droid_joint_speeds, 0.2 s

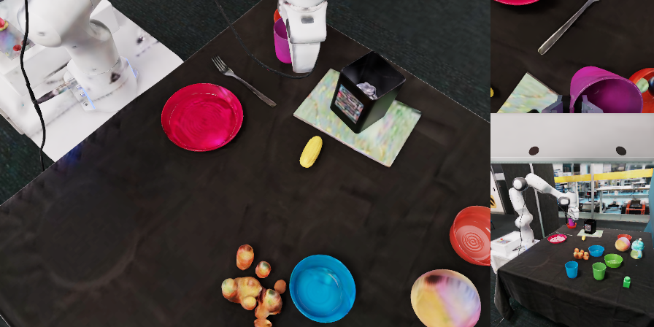R joints 22 -8 8 -133 7 126 24, 416 250 143, -6 6 -100, -73 67 8, 4. Camera 749 -270 775, -31 34 -89, 74 67 0

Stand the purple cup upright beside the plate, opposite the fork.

[-0.06, -0.20, -0.19, -0.22, -0.07, -0.04, -0.80, 1.00]
